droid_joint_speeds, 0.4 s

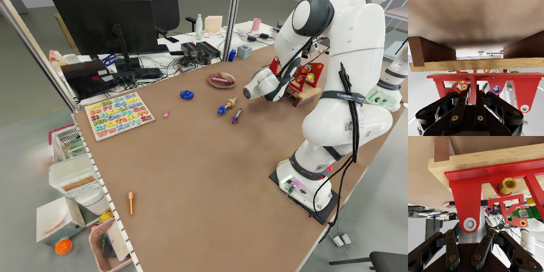R joints 10 20 13 -120 94 127 49, 527 -100 191, 6 92 -38, -99 11 12, 65. L joints -26 37 -1 -124 -109 96 -16, 400 32 133, -12 -99 1, 99 -12 3, 18. Camera 4 1086 669, 47 -45 -76, -62 -78 7

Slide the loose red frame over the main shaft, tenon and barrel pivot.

[0.00, 0.00, 0.00, 0.00, 0.00, 0.00, 0.00, 0.72, -0.02, 0.01, -0.01, 0.01, -0.01, 0.06, -0.02, 1.00]
